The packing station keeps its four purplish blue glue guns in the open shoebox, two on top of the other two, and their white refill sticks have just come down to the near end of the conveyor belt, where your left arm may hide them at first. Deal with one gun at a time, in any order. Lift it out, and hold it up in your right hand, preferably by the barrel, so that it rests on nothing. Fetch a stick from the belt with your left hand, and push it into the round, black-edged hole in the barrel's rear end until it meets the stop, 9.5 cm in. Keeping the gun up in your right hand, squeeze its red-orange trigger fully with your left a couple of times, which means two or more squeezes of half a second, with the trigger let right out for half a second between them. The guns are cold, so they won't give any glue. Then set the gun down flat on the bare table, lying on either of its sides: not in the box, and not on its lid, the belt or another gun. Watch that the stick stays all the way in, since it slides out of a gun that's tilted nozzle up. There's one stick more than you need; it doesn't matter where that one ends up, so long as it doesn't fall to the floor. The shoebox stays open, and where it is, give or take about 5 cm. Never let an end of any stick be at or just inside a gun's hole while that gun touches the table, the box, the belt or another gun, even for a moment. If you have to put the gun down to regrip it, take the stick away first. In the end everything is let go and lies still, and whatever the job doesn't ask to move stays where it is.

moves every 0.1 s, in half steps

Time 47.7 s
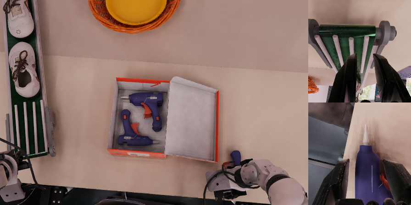C571 R547746275467594489487507599042e565664256 L411723294489589545402499479018e414649243

R500438500 L488530518500502500500
R500430498 L485536522
R485434494494498503500 L486530516
R473434495492498503500 L491522507
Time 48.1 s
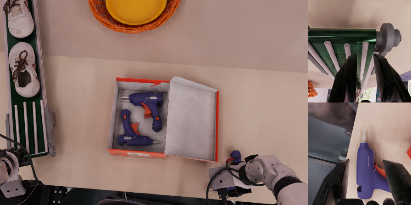C571 R546734276467594489487507599042e566656252 L409728296490589545402499479018e413652247

R456434502494500503500 L496518503
R446440503494500503500 L498516502
R435448509 L500512502
R432452517 L500508502
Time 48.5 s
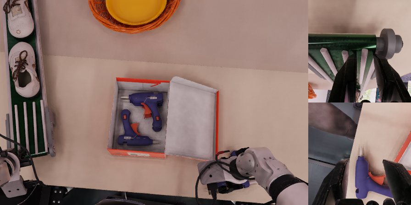C571 R538724277466593486486509599042e565651251 L409731296490589545402499479017e413653249

R429462526496502501500
R426468534
R427474540 L500502500500502500483
R427476546502504500500 L500502500500502500483
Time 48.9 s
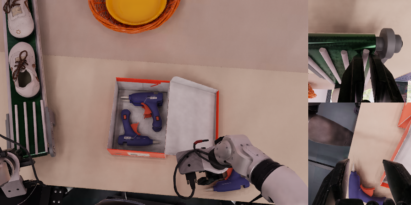C571 R525719281467593483485513598042e561648258 L408731297490589545402499479006e413653249

R426478550 L502502500500502500494
R426480554504506499500
R429482558504506499500 L502500498
R429484560504506499500 L503498496
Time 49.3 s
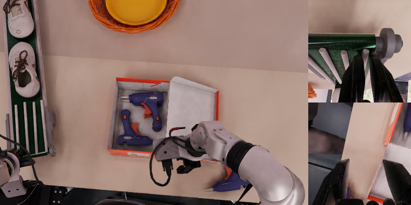C571 R513718288469593482486514598042e552648268 L408731297490589545402499480006e413653248

R432488565506506499500 L506498485
R432492569506508499500 L507498475
R435496571506508499500e440526538 L507500473
R435500571506508499500e436532535 L507502475
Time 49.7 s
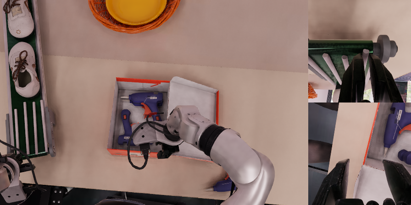C571 R501719297470594482488515598042e541652275 L409731293490589545402499480006e413652247

R441506570510510497500 L506502485
R447514570513510492500 L503502494
R470532550509512493500
R488540534507512493500
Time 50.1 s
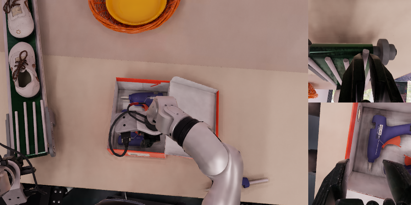C571 R493725305473595485493513599042e530658279 L409731292490588546402499480006e413651246

R503538524505512495500
R502522518505506495500 L504500497
R502518518505504495500 L502500498500500500514
R502516516505504495500 L502500498500500500512
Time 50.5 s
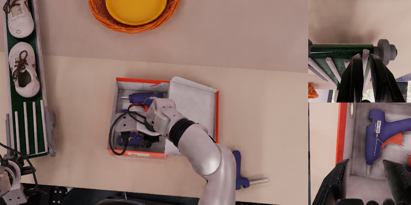C571 R493731305475596486497514599042e528663280 L410731292490588546402499480012e413651246

R502518514504504497500 L500500498500500500509
R502514514504504497500
R502512514506502497500
R500510512506502497500
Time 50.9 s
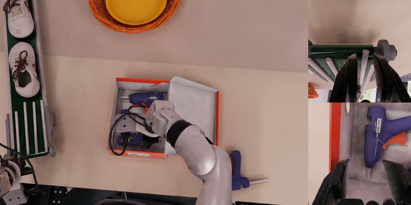C571 R493734306476596486500514599042e527666280 L410731292490588546402499480016e413651246

R502510512
R502510512
R502504514
R502498512
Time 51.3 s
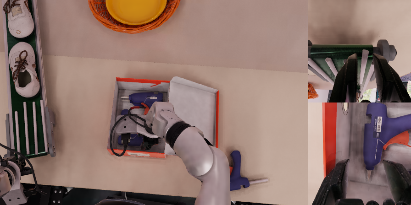C571 R493737306476596486500514599042e526668280 L410731292490588546402499480016e413651246

R500494512
R499494510
R501496510
R499494510
R499494510
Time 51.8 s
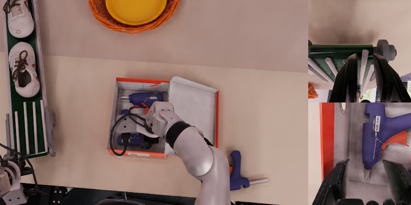C571 R493737306476596487500513599042e526668280 L410731292490588546402499480016e413651246

R499496506
R499496504
hold
hold
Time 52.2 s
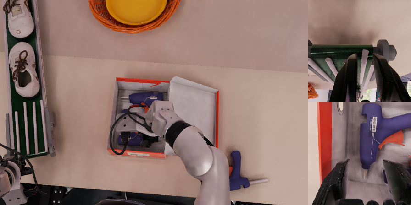C571 R493736307476596488500512599042e525668280 L410731292490588546402499480016e413651246

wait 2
R501516504503500494500 L500504500
R501532508509500489500 L500508502
R503540510509500491500 L500508502
R509540505505502495500 L500508502
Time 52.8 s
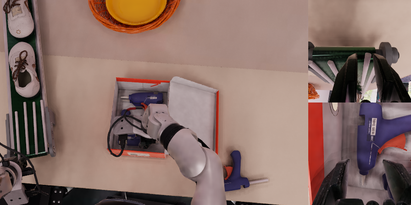C571 R492741308480598491500509600042e523671279 L410732291490589545402500480016e413652247

R504532503 L496504503
R502528502 L498502502
R502524502
R504520501
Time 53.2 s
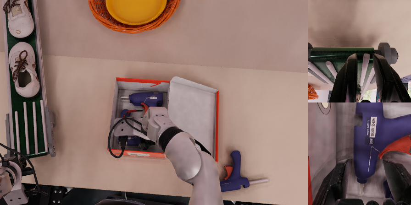C571 R492745308480598493500508600042e521674278 L410732291490589545402499480016e413652247

R504514501
R504510499
R506508499
R506506497
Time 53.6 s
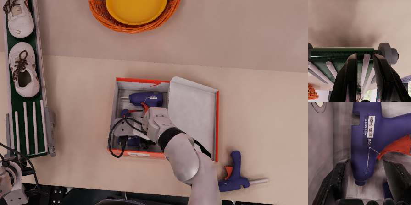C571 R492746309480598493501507600042e521676278 L410732292490589545402499480016e413652247

R504506497500500498460 L500500502500502500484
R503506496500500498460 L500500500500502500484
R504506497500500498471 L500500500500502500494
R504506497498500498471
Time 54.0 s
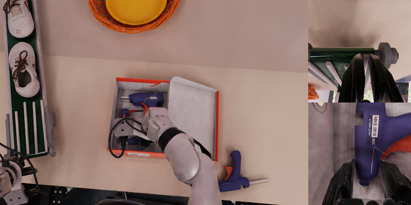C571 R492746308480598493500508600030e521676278 L410732292490589545402499481006e413652247

R504504497498500498471
R504504497
R502488498 L500476500
R498472498 L500450500
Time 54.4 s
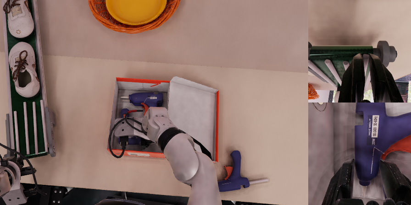C571 R493746308481598492500508600030e521674278 L409730292489588546402498480006e413651246

R496444497500502502490 L506448501495494491495
R490420499503502510490 L518466502489488479495
R487420496502502512490 L520480501486486474495
R483422490500500512490 L519476508488482473495
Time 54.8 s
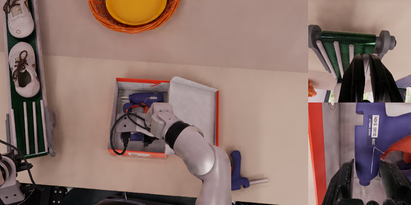C571 R495736309481598495502505600030e526666280 L411725292495591541403505476006e414648243

R481418492500500514490 L526472511488480473495
R484418498502502514490 L528472512491482475495
R480438499505504524490 L543468517488480471495
R476454499508508533490 L555462523485478466495
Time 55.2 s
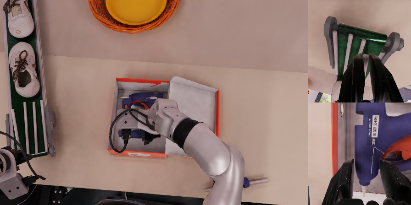C571 R495724308474596498504504600030e532658279 L416720293505594533409517463006e414649244

R474460503511510541490 L570456529485478462495
R466462502514508543490 L575452531485478462495
R466468504510504533490 L560462524490484471495
R465468507510504531490 L560460524492484473495
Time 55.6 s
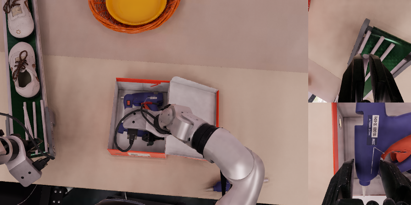C571 R493722308457590505510499599030e541658277 L426715297518595525418529451006e414651248

R465468509512504533490 L564454526492484473495
R469468510512506533490 L564454528492484473495
R465466509512506533490 L562446524492484473495
R463464511513506535490 L561440520490482471495
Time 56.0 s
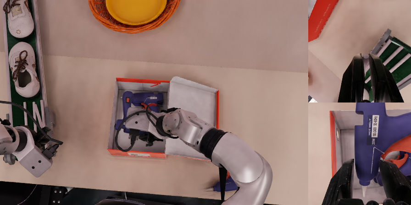C571 R491720309446583512516496599030e545660275 L435708300529594521427535442006e414652250

R465466511512506533490 L561438520492484471495
R467464510514506532490 L565436518492486471495
R467462510515506534490 L565430516492486471495
R469460510513506535490e522524485 L564432514492486471495
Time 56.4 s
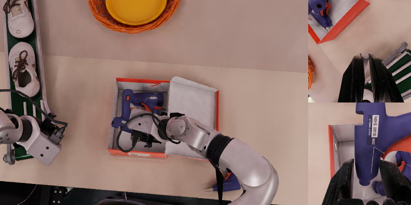C571 R489719310435573519522494597030e549664273 L445699302540590519439541432006e414652252

R469458510515506534490 L564430512490486471495
R469456512516508532490 L564428512490486471495
R471456512518508532490 L562428512490488471495
R471456510518508532490 L560428508490488471495
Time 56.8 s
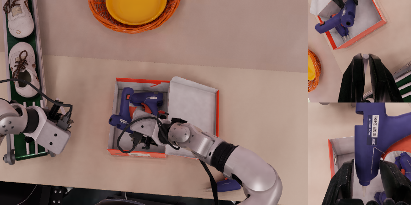C571 R486718310426562527530493595030e552669271 L454689304551584518452545425006e414652255

R475456509519508534490 L560426508488488469495
R475456509518506532490 L555430507490488471495
R475456509518506532490 L553426503490488471495
R475454509518508532490 L551420501488486471495
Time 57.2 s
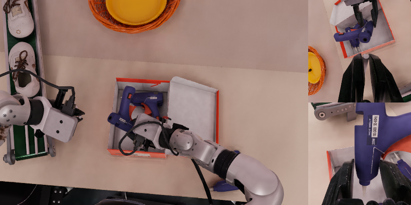C571 R484716311421549536537492593030e554673268 L463678306561577517465546418006e415652258

R477456507516508532490 L548424498488488471495
R477454507519508534490 L544422494488488471495
R476452505519508534490 L537418493488486469495
R479454507518506530490 L533424494490490471495
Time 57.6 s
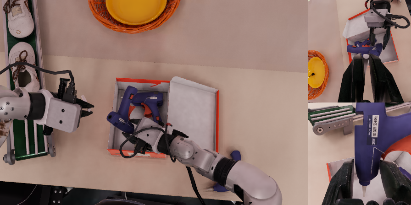C571 R482714310417535544544493589030e554678266 L470666305571568518479544413006e417651261

R483454508518508530490 L529432492488490471495
R483456506518508530490 L527438492488490473495
R487456506518508528490 L525440493490490473495
R489458506515506522490 L519454493493494479495
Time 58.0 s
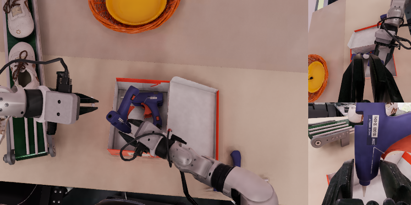C571 R481712310416522551550493586030e554683264 L474658305578559519492540409006e418650262

R491460505515506522490 L517460492493494479495
R488462504515506522490 L517464492493494479495
R488460504515506522490 L517466492493494479495
R493460505515506520490 L515468492496496482495
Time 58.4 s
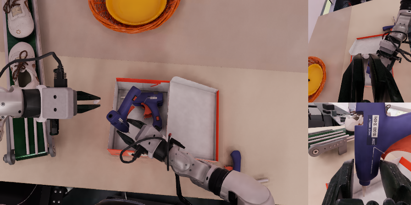C571 R480710310417512555555493583030e553686263 L476654305583552520501535406006e417650261

R493464505513504519490 L515472492496498484495
R492462501515506524490 L513476492493494479495
R494458501516510530490 L513482490490492471495
R494456501518510530490 L513486488490492473495
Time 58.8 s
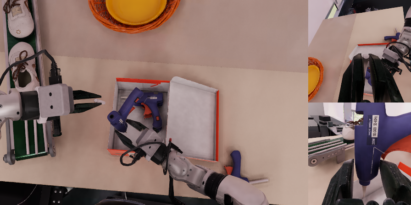C571 R479708310420500560560496580030e551690261 L476652305587544523511529405006e417650260

R496460503515504520490 L515484488496500482495
R498468502509500511490 L513484490501504490495
R498474502507500507490 L509488493501504496495
R498476502505500507490 L507488495
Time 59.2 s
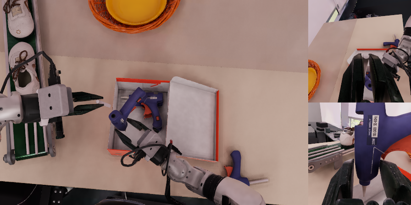C571 R480707310421496562562495578030e550691260 L478652304589540523513527404006e416650259

R496476501505498507490 L505488495
R496476501505498507490 L505488493
R496480499503498506490 L503490496
R496486499 L503494496
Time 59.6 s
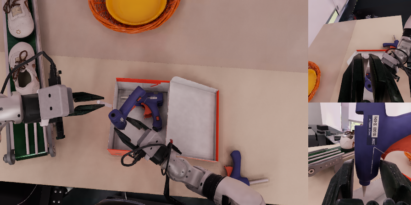C571 R479704310421493561561496579030e550691260 L478650303589539522512527405006e416650259

R498492500 L502496498
R501498504
hold
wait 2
L494508489503500496495
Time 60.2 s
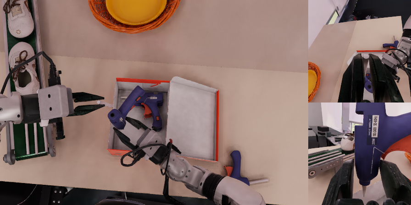C571 R479703310421492561561495579030e550691261 L478650303589539522512527405006e416650259

L489516479505500491495
L489518475505502491495
L499514480503504494495
L502512488
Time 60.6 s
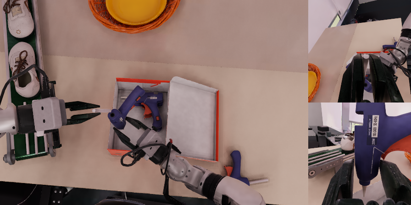C571 R479703310421492561561495579030e550691261 L476652300591534524513530405006e414650252

L503514494
L502514498
L500514500
L500512500
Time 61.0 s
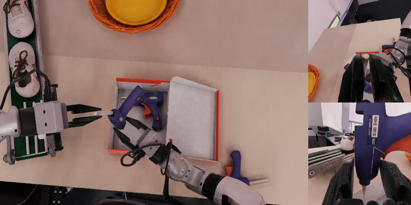C571 R479703310421492561561495579030e550691261 L477654299591534523513530405006e414650251

L500510498
L499508496
L499508494
L501508492
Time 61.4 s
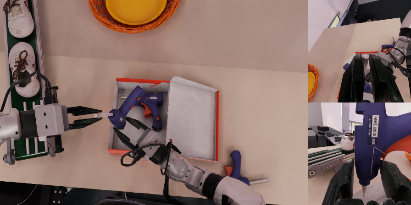C571 R479703310421492561561495579030e550691261 L477655298591534523513530406006e414650250

L501508494
L501508494
L501510496
L502510498
